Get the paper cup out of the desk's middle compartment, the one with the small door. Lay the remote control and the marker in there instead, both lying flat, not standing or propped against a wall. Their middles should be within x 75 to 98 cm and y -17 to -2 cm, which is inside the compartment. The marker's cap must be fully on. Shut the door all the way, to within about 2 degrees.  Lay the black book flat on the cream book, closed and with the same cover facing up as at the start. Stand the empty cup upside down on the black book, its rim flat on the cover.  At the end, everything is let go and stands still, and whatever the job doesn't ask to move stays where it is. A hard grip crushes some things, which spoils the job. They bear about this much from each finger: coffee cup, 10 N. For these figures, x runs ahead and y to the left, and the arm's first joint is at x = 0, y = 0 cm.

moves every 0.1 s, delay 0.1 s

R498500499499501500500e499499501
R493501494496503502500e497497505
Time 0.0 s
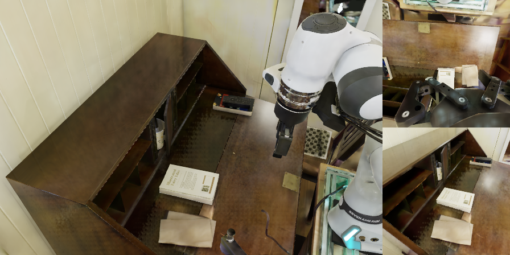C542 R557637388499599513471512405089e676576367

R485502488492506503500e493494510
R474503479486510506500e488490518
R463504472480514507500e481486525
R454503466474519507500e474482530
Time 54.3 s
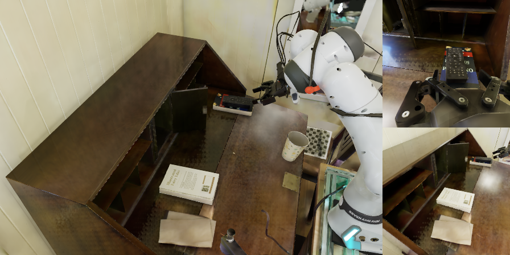C542 R573705535414547517519500598089e592601436

R499497500
R499497499
R500498499
R500498499
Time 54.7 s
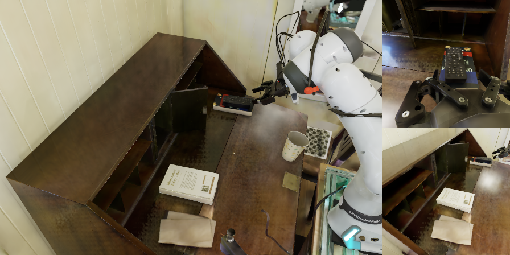C542 R572705535413547516519500598089e592602436

R500498499
R500498499
R500498499
R500498499
R500498499
R500498499
R500498499
R500498499
R500499498
hold
R501500498
R501501498
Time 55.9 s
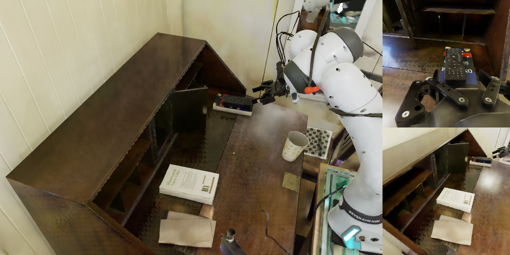C542 R572705535413547517519500598089e592601436

hold
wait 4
R492507500500501500500
R485513501
R481518503500502500500
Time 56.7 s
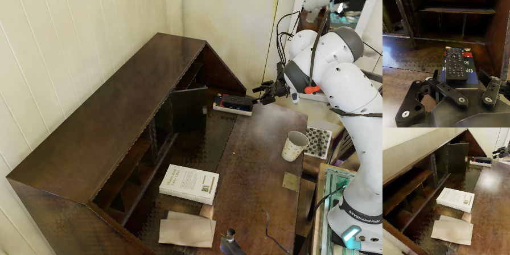C542 R572705535413547517519501598089e592601436

R482521504
R487522505501502498500
R492521507501502498500
R497518507501501498500
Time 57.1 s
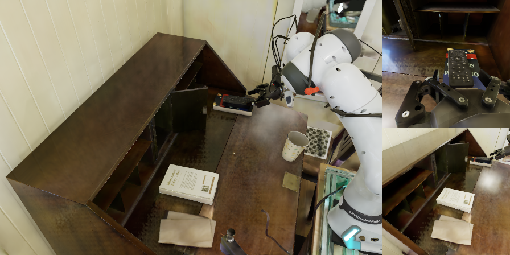C542 R566708534413545518520501598089e591602436

R500514507
R501512508502501497500
R501510508502500498500
R501510508502500498460
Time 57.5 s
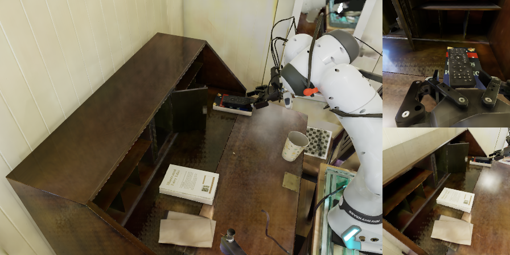C542 R565710534413546518521502598089e590603436

R501510507502500498460
R501509507501500498460
R500507505501500498460
R500504504500500499460
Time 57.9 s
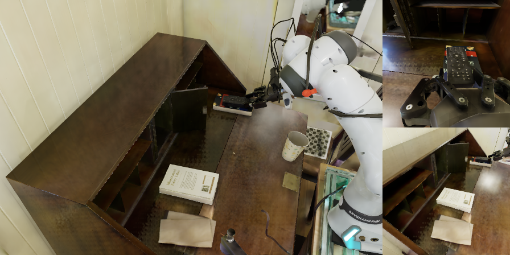C542 R566711535413546519522500598064e589604436

R500501502500500499460
R500501501500500499460
R501501500500500500460
R501501500500500500460
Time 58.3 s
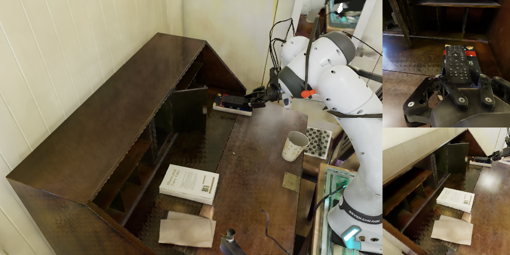C542 R565712536414547519521500598058e589605437

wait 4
R503490496
R504479492
R501467473
R496457453
R488457439
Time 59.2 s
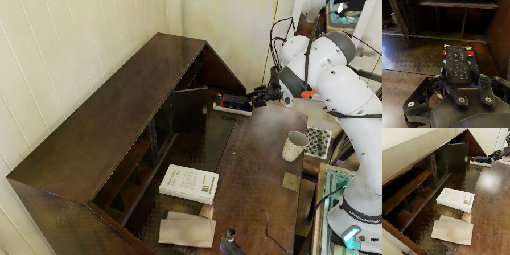C542 R567710535415548520522498598058e589603434

R484461433
R484467432498499503490
R484475433498499503490
R484480435499499504490
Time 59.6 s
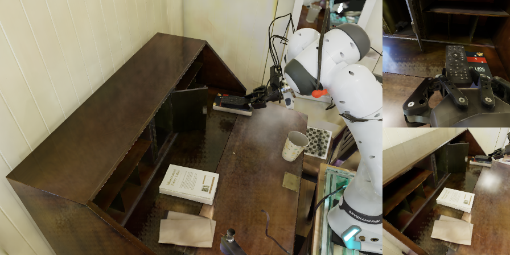C542 R563703524415550520522498598058e588593424

R483483436499499504490
R488484449499499504490
R487484450499500505490
R486484450499500505490
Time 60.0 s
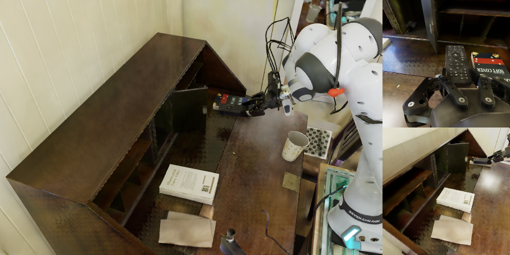C542 R557702508416551519521499598058e591584414

R484484446500500505490
R486484456500501506490
R483484455500501506490
R482485454500501506490
